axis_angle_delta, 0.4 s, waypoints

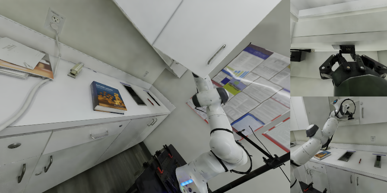R 871 -170 575, 86 -15 -49, 18 98 0, 43. Camera 241 692 357, 46 -84 -29, -60 -53 60

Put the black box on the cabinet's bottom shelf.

position: -0.1 -0.1 -0.2; rotation: -0.30 0.86 -0.41 0.6; gripper: 0.9
